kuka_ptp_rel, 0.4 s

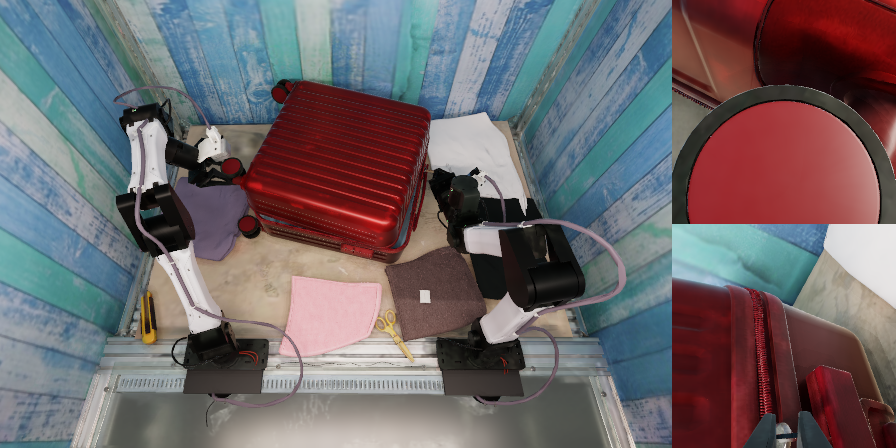R joints 11 94 35 43 6 67, 446 -240 141, 96 7 -29, -23 -44 -87, 8. L joints 17 125 124 -95 43 103, 412 314 195, 12 -67 -74, -99 -15 -3, 54. Camera -170 18 947, 50 2 -87, 0 -100 -2

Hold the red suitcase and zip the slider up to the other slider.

R: PTP_REL {A1 0.17, A2 -0.34, A3 0.16, A4 -0.86, A5 0.32, A6 0.00}
R: GRIP(0.0)
L: PTP_REL {A1 -0.03, A2 0.20, A3 0.25, A4 -0.24, A5 0.03, A6 0.38}
L: GRIP(27.1)
